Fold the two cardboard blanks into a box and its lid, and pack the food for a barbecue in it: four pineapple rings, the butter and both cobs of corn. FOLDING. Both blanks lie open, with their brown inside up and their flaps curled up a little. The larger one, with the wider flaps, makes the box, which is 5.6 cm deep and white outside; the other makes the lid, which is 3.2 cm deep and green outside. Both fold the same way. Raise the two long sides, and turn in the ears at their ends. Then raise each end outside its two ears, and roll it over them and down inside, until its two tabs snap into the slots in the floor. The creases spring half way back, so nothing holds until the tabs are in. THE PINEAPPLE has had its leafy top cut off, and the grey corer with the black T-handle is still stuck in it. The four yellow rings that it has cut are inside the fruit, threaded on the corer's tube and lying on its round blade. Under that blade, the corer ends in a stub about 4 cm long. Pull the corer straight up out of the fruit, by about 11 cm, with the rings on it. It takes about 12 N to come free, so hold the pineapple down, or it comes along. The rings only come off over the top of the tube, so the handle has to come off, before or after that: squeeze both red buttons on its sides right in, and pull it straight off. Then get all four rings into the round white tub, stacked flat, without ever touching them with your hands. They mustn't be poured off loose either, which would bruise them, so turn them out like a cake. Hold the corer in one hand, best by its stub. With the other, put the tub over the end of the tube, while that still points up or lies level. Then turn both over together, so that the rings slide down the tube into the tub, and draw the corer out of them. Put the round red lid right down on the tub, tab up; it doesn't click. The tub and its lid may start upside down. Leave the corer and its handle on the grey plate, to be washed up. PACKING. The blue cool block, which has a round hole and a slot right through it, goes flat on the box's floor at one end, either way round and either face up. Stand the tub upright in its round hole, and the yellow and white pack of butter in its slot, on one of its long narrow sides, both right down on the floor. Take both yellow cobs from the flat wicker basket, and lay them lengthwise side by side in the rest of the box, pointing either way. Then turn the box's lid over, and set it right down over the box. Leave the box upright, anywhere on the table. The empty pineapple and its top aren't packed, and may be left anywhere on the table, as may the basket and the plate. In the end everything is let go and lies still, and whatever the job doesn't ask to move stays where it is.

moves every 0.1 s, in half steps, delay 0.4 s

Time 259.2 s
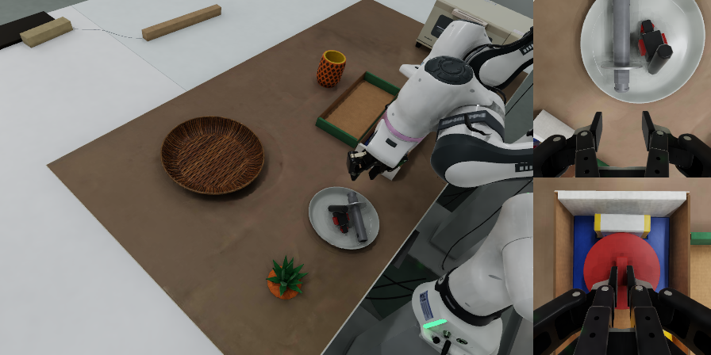C552 R614676430473590466420499560011e732558454 L578661382498599515401500486046e679558316

R499502501500502500490 L498508554512528475500
R499502501500502500518 L495512586519544458508
R499504501500502500518 L491516611524554446508
R499502501500502500518 L483518627528558442511
R500502500500500500510 L477524632534556442500
R500474497 L473526633542552451505
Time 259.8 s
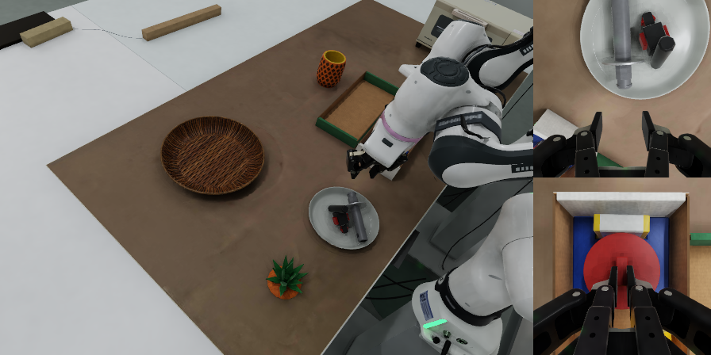C552 R614676430474590466420499560011e732558453 L579661385502598518400503494046e674556317

R500448497 L472526632549546458500
R501426504497506497500 L473522630558538471500
R505406512492512497500 L473518628566530480500
R514414530482528489505 L473518622573522488500
R522432548474542483505 L474518616577518495500
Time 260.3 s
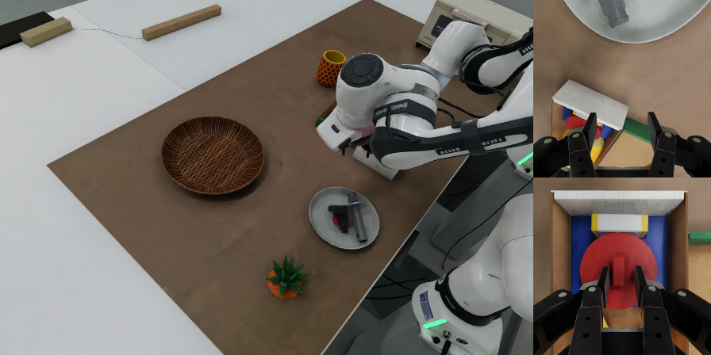C552 R614676431474590466420499561029e732558454 L579664406536588531409526531058e644548326

R528454566466556477509 L474530599568512497500
R531472575460564474505 L474542584559510500500
R533482578456570473509 L475562558541506498500
R535484577456572473505 L478576542528506498500
R535482574455572471509 L480578526514504498500
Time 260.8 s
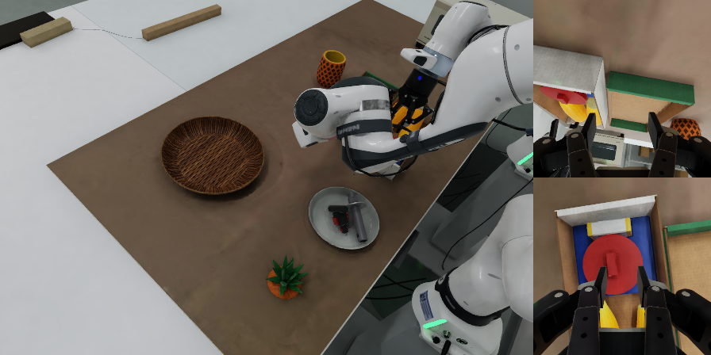C552 R613667435474590464431509572034e736555456 L578667429550565557418514556059e621551335

R535480571453572472500 L478576517509502498500
R532478571453572472507 L478552515
R532478571455572471500 L478530512
R532478571453570470506 L480514510
R531478569452570468500 L480506508
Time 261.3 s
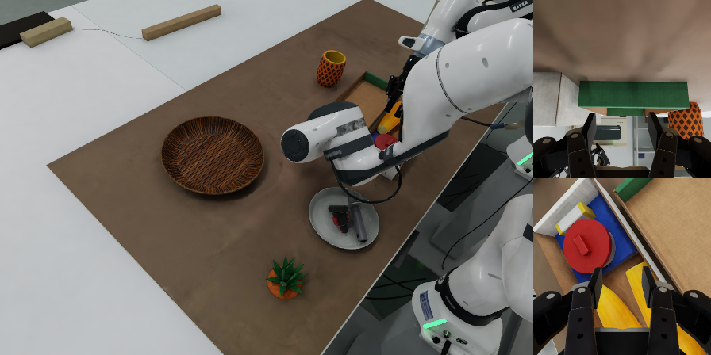C552 R617667452473585455473538589045e737555461 L577678437553551568420501560059e607557341

R529478571450568467506 L484504504
R528480572452568465500 L490506501
R527482573451566464500 L494506497
R524484573449566462500 L496504496
R521488573449564460500 L499500496
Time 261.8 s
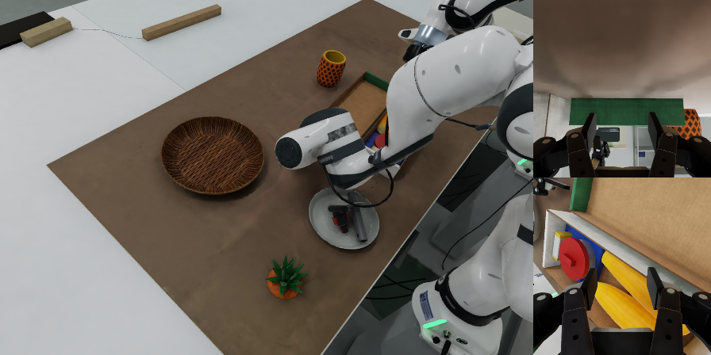C552 R621668467467579447523561576054e738554466 L576683439553550569421501561059e602560343

R518492576449564460500 L500498497
R512492576448562458500
R509492578447560457500
R506492581447558457500
R505494582445558455500
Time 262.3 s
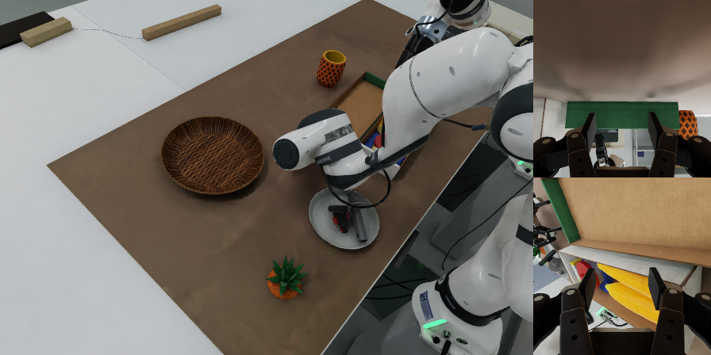C552 R627667482462571440565566538056e738555471 L574684439553549569420501560059e601561344

R505494582445556455500e466526542
R505496582445556455500e467526547
R504498581445556458500
R501498578447554459500
R499508566453548464500
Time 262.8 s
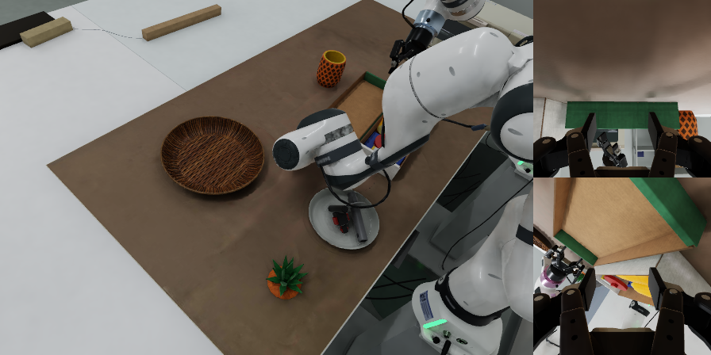C552 R631668498458562434587548489056e733557476 L574684439553549569420501560059e601561344

R496518558457542468500
R493538539468530477500
R490556525477520486500
R488560514485510492500
R484560506490506498500
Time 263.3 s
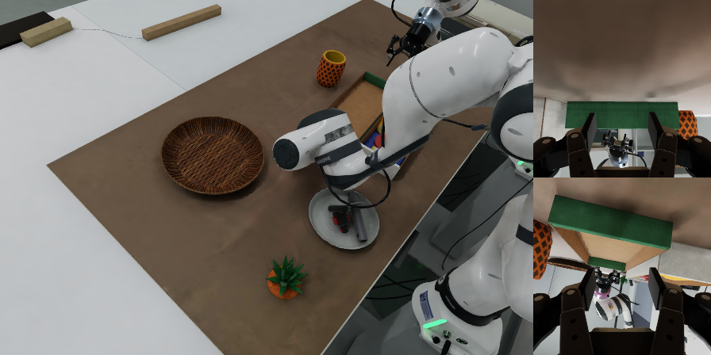C552 R635670512451554432585514449056e727562483 L574684439553549569420501560059e601561344

R483534505493504501500
R483510505496502504500
R486490505495502507500
R487480507497502508500
R488478505497502508500
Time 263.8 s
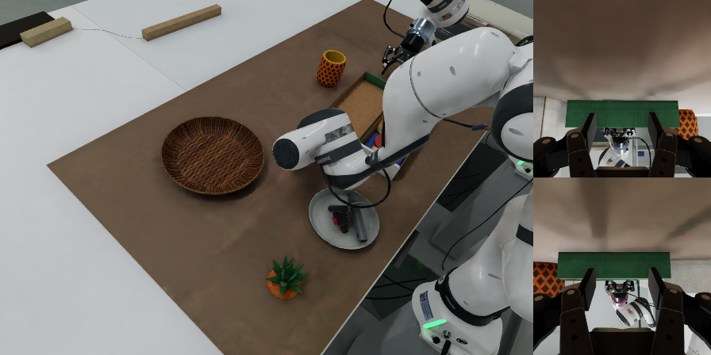C552 R635683516449552432580499440056e720569486 L574683439553549569420501560059e601561343

R490480504497502508500
R491482502497502508500
R494486500
R499490499
R500494497
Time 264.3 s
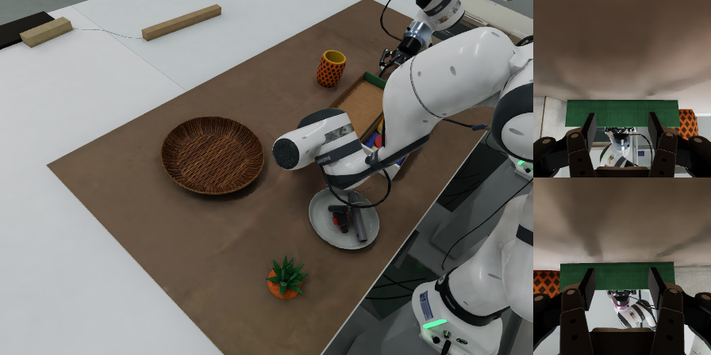C552 R635685516449552432580498440056e718571487 L574683439553549569420501560059e601561343

R502494496
R502496496
R503498497
R503502497
R506504497
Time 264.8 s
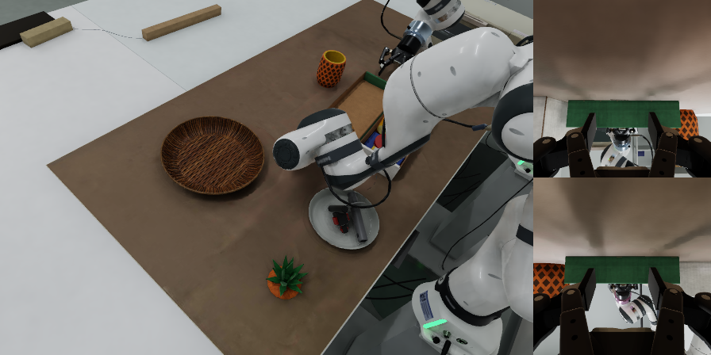C552 R633683517447550431579500439056e718571488 L575684439553549569420501560059e601561343

R504504499
R503502497
hold
hold
hold
hold
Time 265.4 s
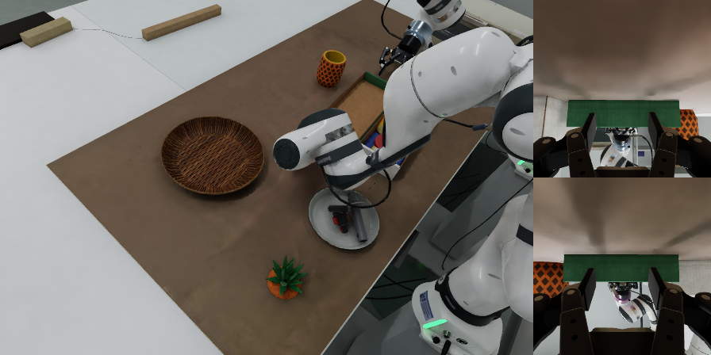C552 R633683517447549431579500439056e719570488 L575683439553549569420501560059e601561343

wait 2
R496510496 L500506506
R492516491502500496500 L502512511499500501500
R485522484 L508518517
R481524479 L513522526
R477520478 L517522533
R477518478 L518522538
R477514481 L517518539
R477510481 L515516540
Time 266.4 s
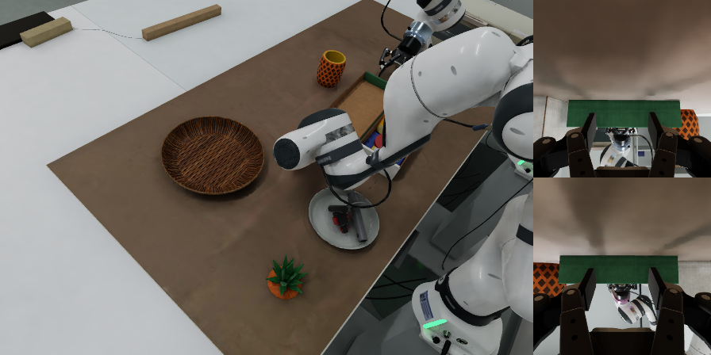C552 R633683515447549431580500439056e719570488 L575683439553549569420501561059e601561343

R479508484 L513512537
R479506484 L511510536
R481498482 L513504535
R481492482 L514498533
R481480482 L513486535
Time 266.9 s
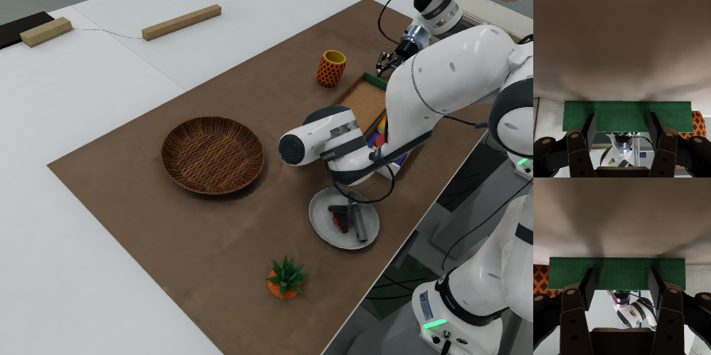C552 R630685511448550431580501440056e718570486 L578684442553550568421501561059e602561345

R481468482 L513474535
R481454482 L513460535
R482446481 L515450535
R487446480 L518448532
R490450477496498496500 L523450531
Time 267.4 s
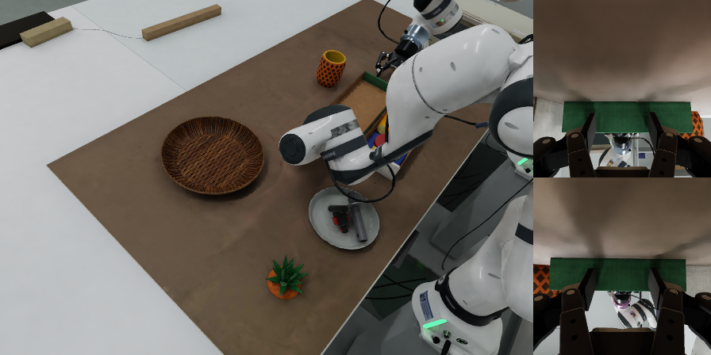C552 R629685511447551432580501440056e718570485 L578684443553550569420501561059e602561345

R490462474499498499500 L527460527503504500500
R493472471501498501500 L530470524506504503500
R494476470507496507500 L533472521511504509500
R496474469512496516500 L533470521516504515500
R497464467516496526500 L530462521524502524500
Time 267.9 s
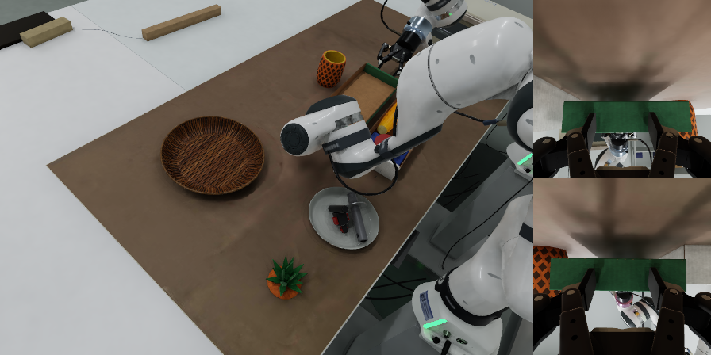C552 R628676513445550433579503438056e722567485 L576677444550551570419498559059e606558343

R496454466520496533500 L532456520530502530500
R496442463522496545500 L532450514537502537500
R498434459525496553500 L534444510543504542500
R501430450526492561500 L538440506549506545500
R507428445525490566500 L542436502555508548500
